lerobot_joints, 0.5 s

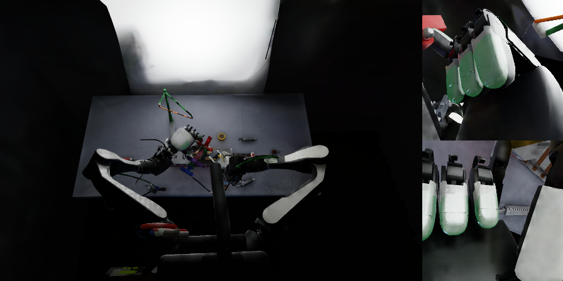R joints -25 -70 31 -20 -59 -166, 338 -62 105, 85 -28 -44, 38 -24 89, 42, tips 29 100 70, 34 35 78, 15 70 -3, 30 67 -19, 44 66 -31. L joints 54 -69 61 4 -75 58, 404 44 129, 23 -69 -69, 63 -43 65, 11, tips 9 -92 84, 7 -54 86, 16 -80 19, 36 -79 13, 54 -79 7. Camera -132 25 1203, 46 -3 -89, -1 -100 2
{"right_j1.pos": -24.7, "right_j2.pos": -70.4, "right_j3.pos": 31.5, "right_j4.pos": -19.5, "right_j5.pos": -59.3, "right_j6.pos": -166.2, "right_grip.pos": 44, "right_thumb_x.pos": 29.3, "right_thumb_y.pos": 100.0, "right_thumb_z.pos": 69.7, "right_index_x.pos": 34.3, "right_index_y.pos": 34.5, "right_index_z.pos": 77.7, "right_middle_x.pos": 14.8, "right_middle_y.pos": 69.7, "right_middle_z.pos": -3.2, "right_ring_x.pos": 29.8, "right_ring_y.pos": 66.9, "right_ring_z.pos": -18.7, "right_little_x.pos": 43.9, "right_little_y.pos": 66.2, "right_little_z.pos": -31.4, "left_j1.pos": 54.4, "left_j2.pos": -68.7, "left_j3.pos": 60.9, "left_j4.pos": 4.0, "left_j5.pos": -75.4, "left_j6.pos": 57.9, "left_grip.pos": 11, "left_thumb_x.pos": 8.7, "left_thumb_y.pos": -92.1, "left_thumb_z.pos": 83.6, "left_index_x.pos": 7.0, "left_index_y.pos": -54.2, "left_index_z.pos": 86.5, "left_middle_x.pos": 16.0, "left_middle_y.pos": -79.5, "left_middle_z.pos": 19.4, "left_ring_x.pos": 36.0, "left_ring_y.pos": -78.9, "left_ring_z.pos": 13.2, "left_little_x.pos": 54.0, "left_little_y.pos": -79.4, "left_little_z.pos": 7.2}

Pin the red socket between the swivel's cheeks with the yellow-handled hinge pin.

{"right_j1.pos": -24.7, "right_j2.pos": -70.4, "right_j3.pos": 31.5, "right_j4.pos": -19.5, "right_j5.pos": -59.4, "right_j6.pos": -166.2, "right_grip.pos": 0, "right_thumb_x.pos": 29.5, "right_thumb_y.pos": 100.1, "right_thumb_z.pos": 69.6, "right_index_x.pos": 34.3, "right_index_y.pos": 34.4, "right_index_z.pos": 77.7, "right_middle_x.pos": 14.8, "right_middle_y.pos": 69.7, "right_middle_z.pos": -3.2, "right_ring_x.pos": 29.9, "right_ring_y.pos": 66.9, "right_ring_z.pos": -18.7, "right_little_x.pos": 44.0, "right_little_y.pos": 66.2, "right_little_z.pos": -31.4, "left_j1.pos": 53.3, "left_j2.pos": -68.1, "left_j3.pos": 60.7, "left_j4.pos": 2.9, "left_j5.pos": -71.4, "left_j6.pos": 56.7, "left_grip.pos": 0, "left_thumb_x.pos": 8.9, "left_thumb_y.pos": -92.4, "left_thumb_z.pos": 83.7, "left_index_x.pos": 7.0, "left_index_y.pos": -54.0, "left_index_z.pos": 86.5, "left_middle_x.pos": 16.0, "left_middle_y.pos": -79.5, "left_middle_z.pos": 19.4, "left_ring_x.pos": 35.9, "left_ring_y.pos": -78.9, "left_ring_z.pos": 13.2, "left_little_x.pos": 54.0, "left_little_y.pos": -79.4, "left_little_z.pos": 7.2}
